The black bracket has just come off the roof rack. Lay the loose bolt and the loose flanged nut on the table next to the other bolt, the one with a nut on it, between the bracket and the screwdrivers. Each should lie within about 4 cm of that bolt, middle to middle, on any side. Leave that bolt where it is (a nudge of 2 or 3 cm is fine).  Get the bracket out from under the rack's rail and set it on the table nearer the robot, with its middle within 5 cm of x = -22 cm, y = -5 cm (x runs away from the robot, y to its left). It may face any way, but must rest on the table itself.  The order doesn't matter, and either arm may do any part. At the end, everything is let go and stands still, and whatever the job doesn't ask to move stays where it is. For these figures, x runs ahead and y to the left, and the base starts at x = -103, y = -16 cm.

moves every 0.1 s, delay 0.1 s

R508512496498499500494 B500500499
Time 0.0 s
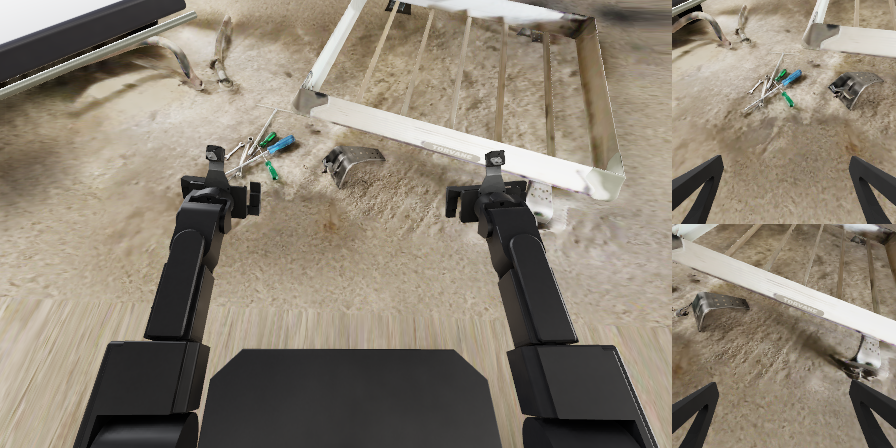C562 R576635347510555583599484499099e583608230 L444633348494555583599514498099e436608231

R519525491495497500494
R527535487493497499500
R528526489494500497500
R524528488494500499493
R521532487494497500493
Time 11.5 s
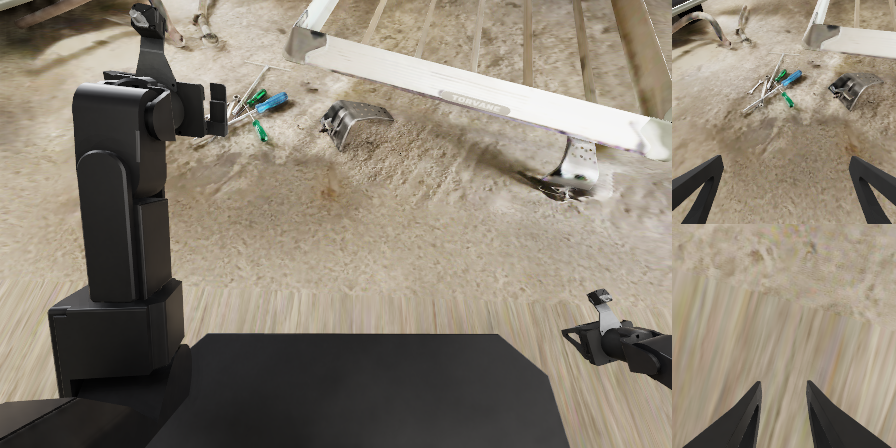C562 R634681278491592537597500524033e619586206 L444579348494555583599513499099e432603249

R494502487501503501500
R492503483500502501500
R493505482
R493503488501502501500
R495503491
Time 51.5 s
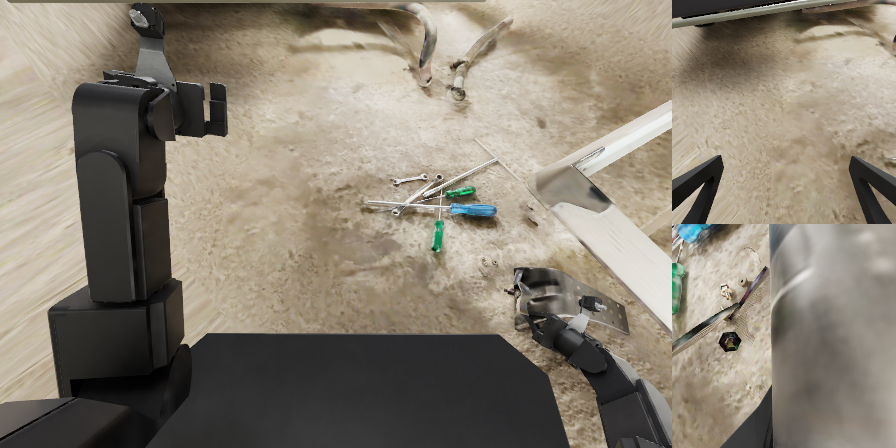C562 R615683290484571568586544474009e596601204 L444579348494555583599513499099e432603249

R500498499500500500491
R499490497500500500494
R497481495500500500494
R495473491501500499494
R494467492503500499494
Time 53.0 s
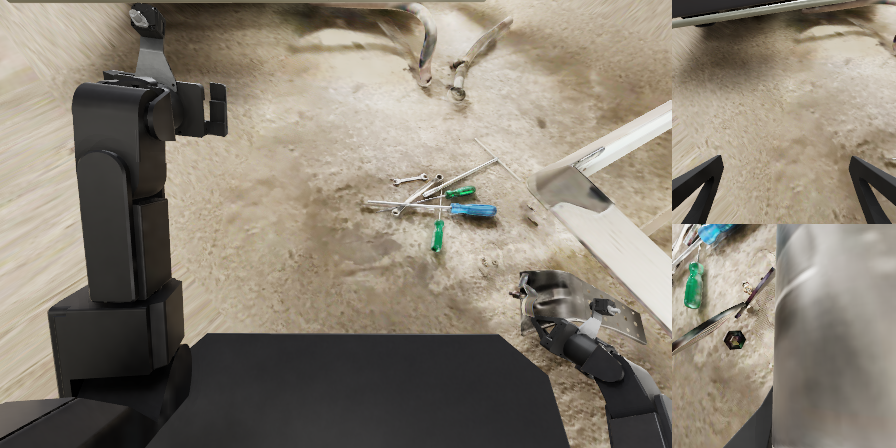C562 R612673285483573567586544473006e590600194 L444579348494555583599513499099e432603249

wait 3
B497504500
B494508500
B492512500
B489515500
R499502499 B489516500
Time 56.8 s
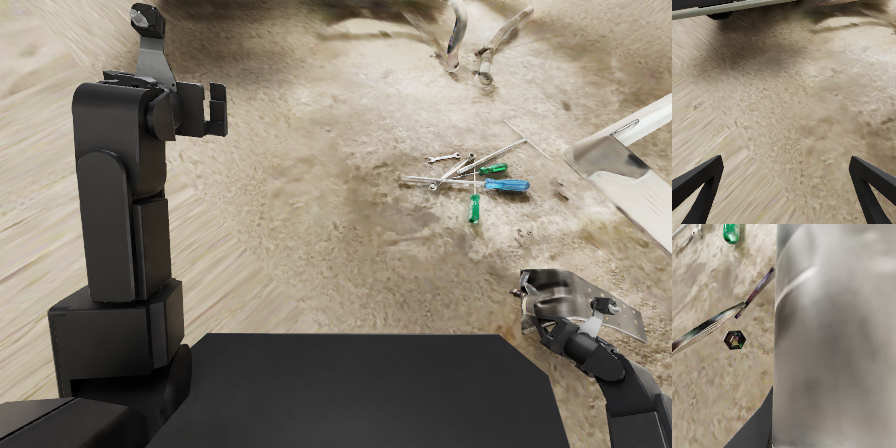C562 R613673286484572567586544474006e591600194 L444579348494555583599513499099e432603249

hold
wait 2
R490498500501492501494
R481496498501485503494
R480499495500482503494
R481504492500482503494
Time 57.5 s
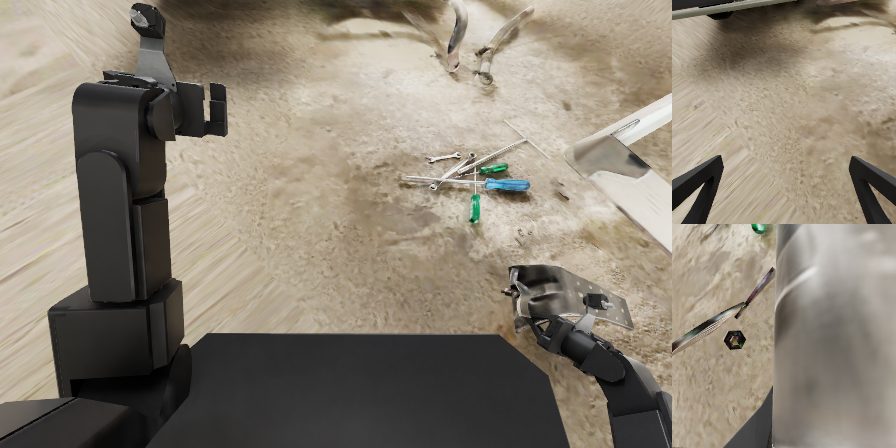C562 R606671287472569566587548487006e593600194 L444579348494555583599513499099e432603249

R479509490499483503494
R475512491499483504494
R477515495499483504494
R484516500500485503494
R494512504500490502494
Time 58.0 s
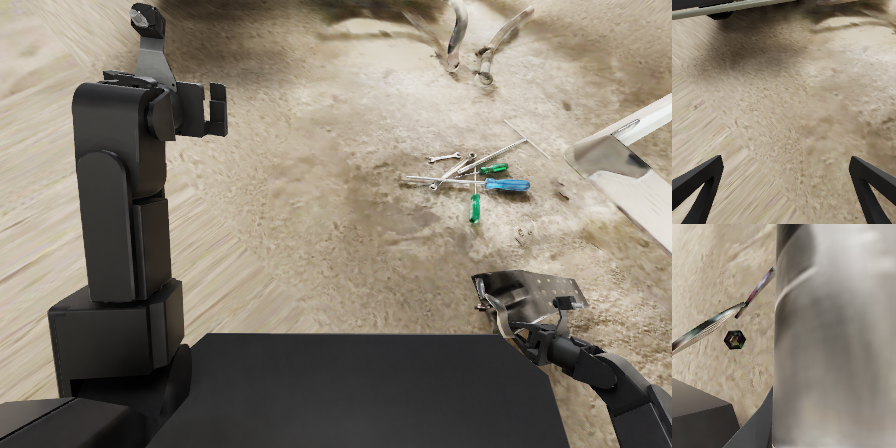C562 R593674282447565554583553516006e600597198 L444579348494555583599513499099e432603249

R500513503499496500494
R501515501
R499514500
R499512501
R500510503
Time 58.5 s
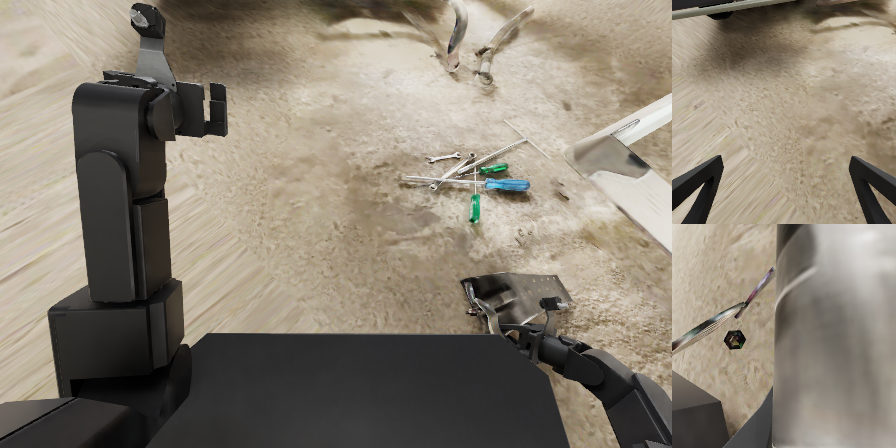C562 R591679282444565551582554521006e603598205 L444579348494555583599513499099e432603249

R500509504
R500509503
R501509502
R502506502
R503503502
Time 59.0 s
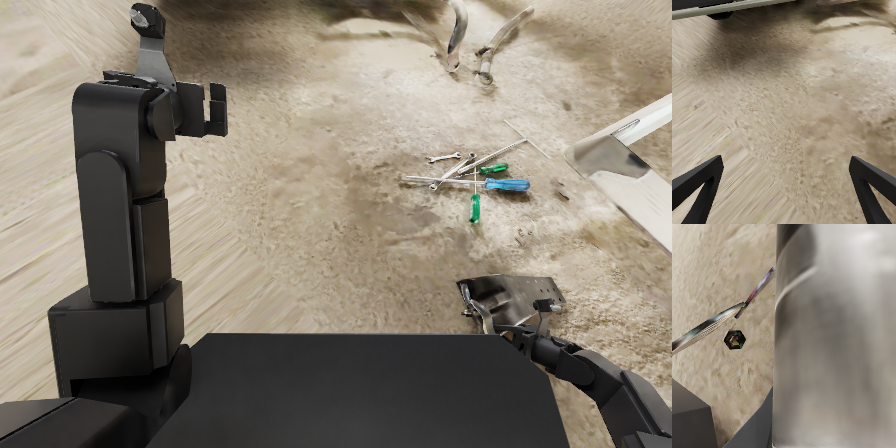C562 R590683282444565551582554521006e603598208 L444579348494555583599513499099e432603249

R503501503
R503501503
R502501503
R502501503
R502502502
R501501501
R501502500
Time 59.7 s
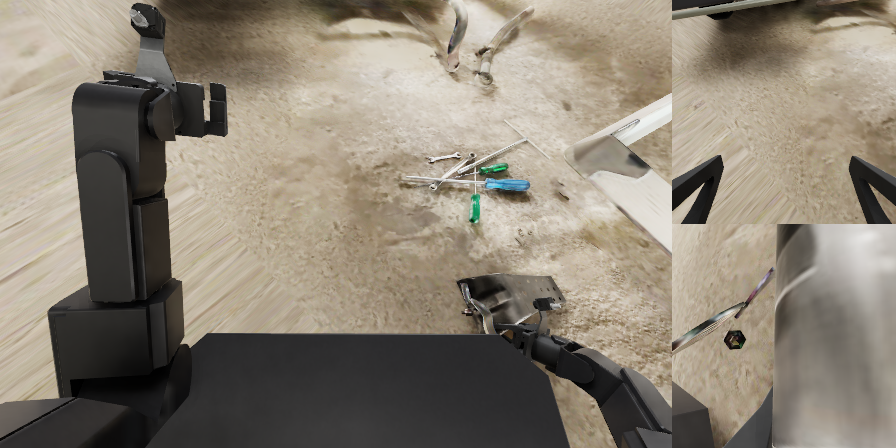C562 R591683283444565551582554521006e604598209 L444579348494555583599513499099e432603249

hold
hold
hold
hold
R500501499500500500522
R500501500500500500522
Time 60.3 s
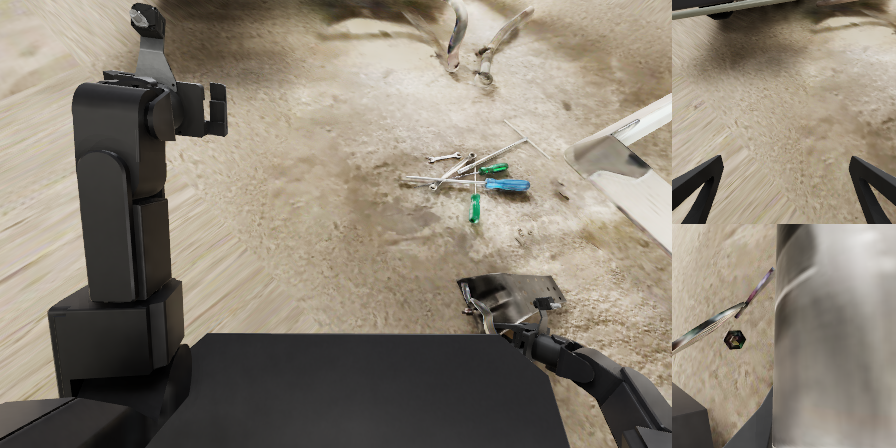C562 R591683283444565551582554521008e604598210 L444579348494555583599513499099e432603249

R500501499499500500517
R498503496
R497504494
R497504494
R498503495
R510489486
R522475476
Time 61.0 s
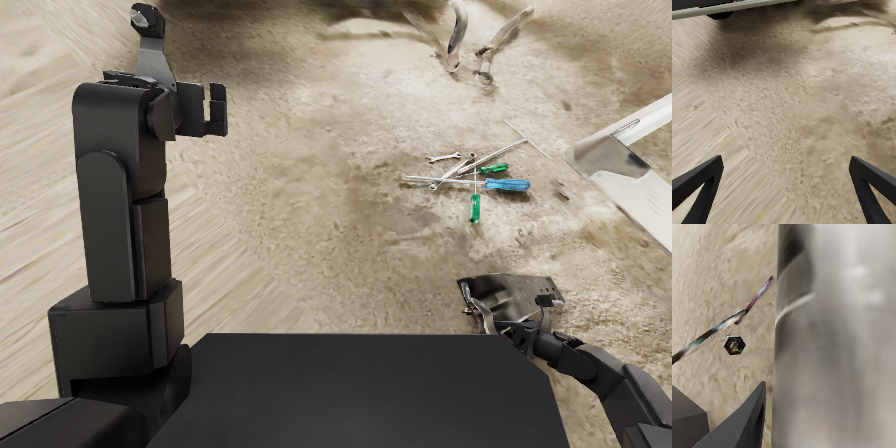C562 R592681284444564552581554522027e605597209 L444579348494555583599513499099e432603249

R525466470
R527461475
R519454486502499498500
R513451491
R506470494501498498500
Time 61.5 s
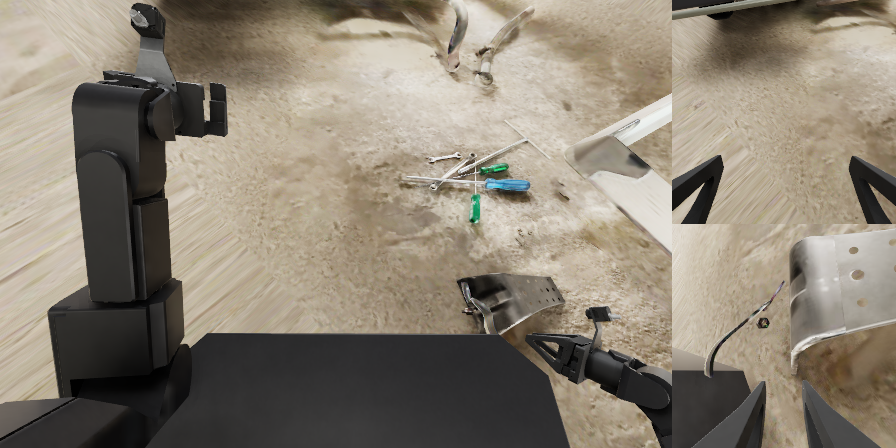C562 R602663274444564552581556519027e607591193 L444579348494555583599513499099e432603249

R501489497501497498500
R499501498
R500502498
R500502498
R500502499
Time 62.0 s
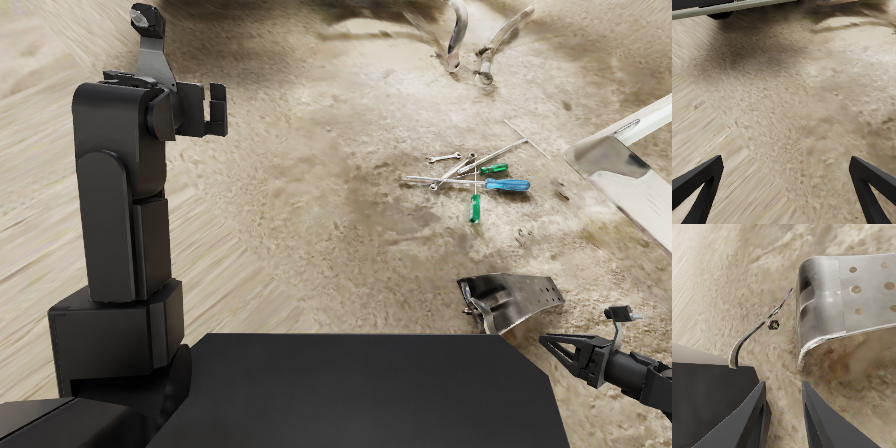C562 R603657273444564553581554521027e609588188 L444579348494555583599513499099e432603249

hold
hold
hold
hold
hold
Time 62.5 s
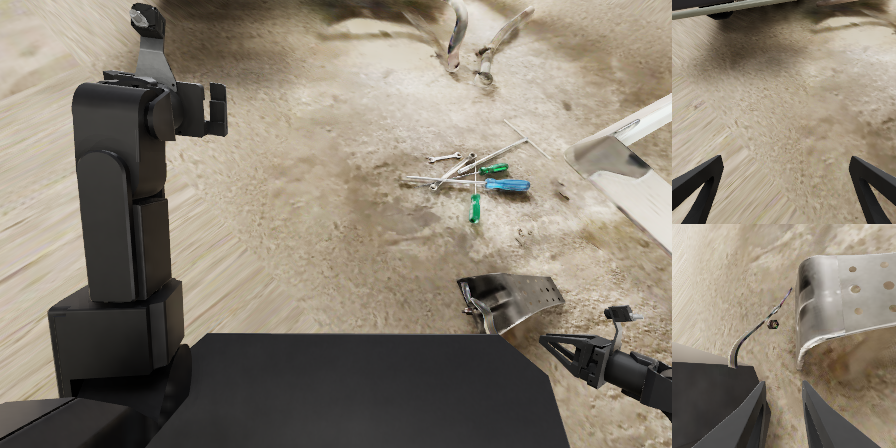C562 R603657273444564552581554521027e609588188 L444579348494555583599513499099e432603249

hold
hold
hold
hold
hold
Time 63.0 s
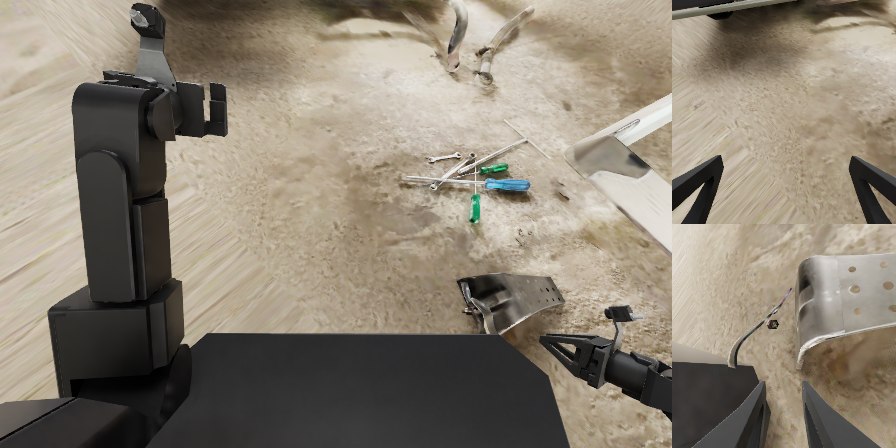C562 R603657273444564552581554521027e609588188 L444579348494555583599513499099e432603249

done
